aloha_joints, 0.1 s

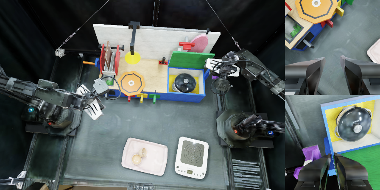R joints -53 -23 29 1 72 -131, 221 -294 214, 16 12 -98, 18 97 15, 4. L joints -12 -33 37 21 70 -55, 22 220 227, 28 -34 -90, -78 -63 -1, 25. Camera -230 26 990, 38 1 -93, 6 -100 1
[-0.202, -0.574, 0.639, 0.370, 1.228, -0.962, 0.42, -0.917, -0.402, 0.512, 0.026, 1.250, -2.289, 0.06]

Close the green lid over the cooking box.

[-0.202, -0.574, 0.639, 0.370, 1.228, -0.962, 0.43, -1.226, -0.439, 0.440, 0.373, 1.391, -2.504, 0.00]
